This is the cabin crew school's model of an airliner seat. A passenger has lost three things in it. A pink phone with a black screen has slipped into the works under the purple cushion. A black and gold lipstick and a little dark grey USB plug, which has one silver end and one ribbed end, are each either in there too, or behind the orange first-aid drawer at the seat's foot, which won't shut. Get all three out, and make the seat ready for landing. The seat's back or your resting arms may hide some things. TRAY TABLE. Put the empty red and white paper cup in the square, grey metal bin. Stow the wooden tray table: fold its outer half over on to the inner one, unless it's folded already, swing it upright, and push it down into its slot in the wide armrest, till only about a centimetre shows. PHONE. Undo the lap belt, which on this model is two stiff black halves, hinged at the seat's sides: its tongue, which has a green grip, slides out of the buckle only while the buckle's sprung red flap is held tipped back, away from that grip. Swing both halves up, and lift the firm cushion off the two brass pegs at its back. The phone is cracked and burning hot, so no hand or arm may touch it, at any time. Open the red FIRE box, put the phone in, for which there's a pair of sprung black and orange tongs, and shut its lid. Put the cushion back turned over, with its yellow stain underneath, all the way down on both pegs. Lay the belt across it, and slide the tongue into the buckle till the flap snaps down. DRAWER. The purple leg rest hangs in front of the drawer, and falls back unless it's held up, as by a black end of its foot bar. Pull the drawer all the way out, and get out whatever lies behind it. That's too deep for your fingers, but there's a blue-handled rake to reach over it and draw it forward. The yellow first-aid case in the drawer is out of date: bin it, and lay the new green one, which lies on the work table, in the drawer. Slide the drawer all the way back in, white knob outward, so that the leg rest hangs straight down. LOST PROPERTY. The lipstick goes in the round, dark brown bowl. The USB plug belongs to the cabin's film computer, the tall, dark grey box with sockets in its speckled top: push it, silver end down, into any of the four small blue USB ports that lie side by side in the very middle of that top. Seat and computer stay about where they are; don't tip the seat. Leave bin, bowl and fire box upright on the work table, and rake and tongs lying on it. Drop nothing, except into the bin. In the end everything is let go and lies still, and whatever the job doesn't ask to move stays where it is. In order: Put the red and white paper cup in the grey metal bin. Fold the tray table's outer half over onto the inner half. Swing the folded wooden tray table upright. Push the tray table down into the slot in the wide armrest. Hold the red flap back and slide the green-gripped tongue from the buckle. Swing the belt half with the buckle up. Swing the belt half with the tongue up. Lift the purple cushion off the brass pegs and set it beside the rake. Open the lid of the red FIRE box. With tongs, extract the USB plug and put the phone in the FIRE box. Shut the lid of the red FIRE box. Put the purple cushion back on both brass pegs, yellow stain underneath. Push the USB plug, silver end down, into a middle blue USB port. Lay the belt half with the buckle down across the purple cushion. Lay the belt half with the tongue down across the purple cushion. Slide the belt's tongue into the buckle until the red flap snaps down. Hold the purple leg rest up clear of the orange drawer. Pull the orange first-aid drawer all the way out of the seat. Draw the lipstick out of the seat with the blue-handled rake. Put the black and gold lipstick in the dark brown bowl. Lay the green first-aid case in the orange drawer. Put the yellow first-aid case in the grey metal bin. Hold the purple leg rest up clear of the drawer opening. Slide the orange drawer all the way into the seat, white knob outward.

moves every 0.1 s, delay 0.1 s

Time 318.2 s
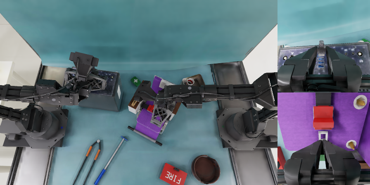C565 R520683308499600501547499588000 L448657350504556583597517483015

R497503503 L501497502
R497503502 L501498501
R497498502
R497493503 L501498500
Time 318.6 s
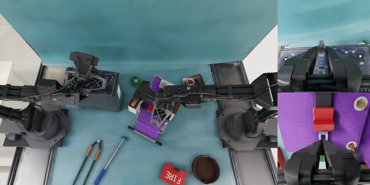C565 R520683308500600501547499588000 L448657351504555583597517484015

R496480502
R496469503
R500467501 L502499500
R503468500
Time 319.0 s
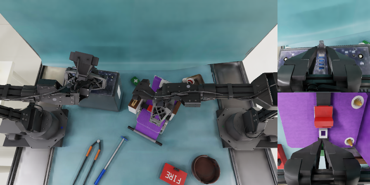C565 R520678308502600501547498588000 L448657351504555583597517484015

R511477494500500504500
R519486491500500504500
R523494488
R522500488
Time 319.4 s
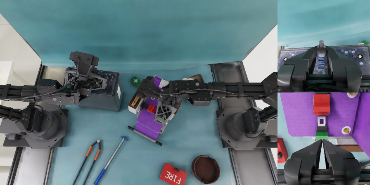C565 R525673306500600501547499588000 L448657351504555583597517484015

R515505491
R510509495
R505508497
R503506499
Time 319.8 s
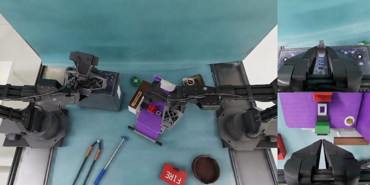C565 R529676303500600501546499589000 L448657351504555583597516484015

R502502499
hold
R501498499
R501498499
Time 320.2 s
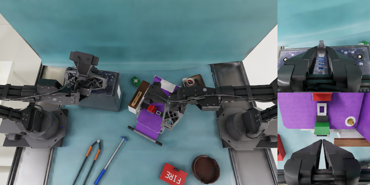C565 R530677303499600501546499589000 L448657351504555583597516484015

R501498499
R500497499
R501497499
R501497499
R501497499
R501498499
R501498499
R500498500
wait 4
R500500499
R500502500
R499505499
R499507499
